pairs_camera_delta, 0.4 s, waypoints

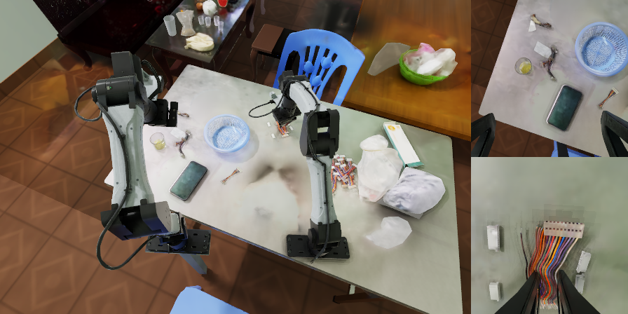R 202 -141 1085, -1 44 90, 92 -36 19, 19. L -224 -112 724, 0 3 100, 100 5 0, 98. Camera 884, 0 -51 -86

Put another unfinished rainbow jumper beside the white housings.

R: position x=+5 y=+0 z=+2 rotation rx=-0.2 ry=+0.1 rz=+0.7 grip=-19 | L: position x=+0 y=+0 z=+0
